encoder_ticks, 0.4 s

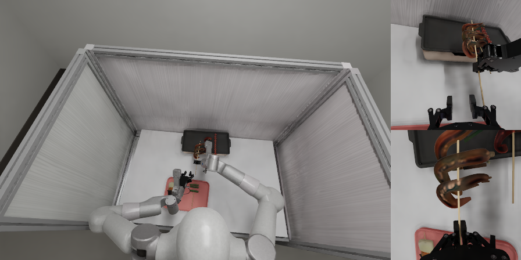R joints 63 23 -75 -89 140 21 -64, 468 43 138, 28 35 -89, 1 -93 -36, 3. L joints -33 54 85 -129 -74 -14 59, 388 98 146, 84 -23 -49, -8 -95 30, 28. Camera 77 45 1312, 48 2 -88, 8 -100 2
2762,2311,1192,1033,3636,2292,1319,3,1670,2660,3013,586,1212,1889,2720,28

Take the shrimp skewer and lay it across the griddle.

2752,2273,1221,1074,3614,2320,1297,0,1691,2616,2993,595,1230,1913,2746,28
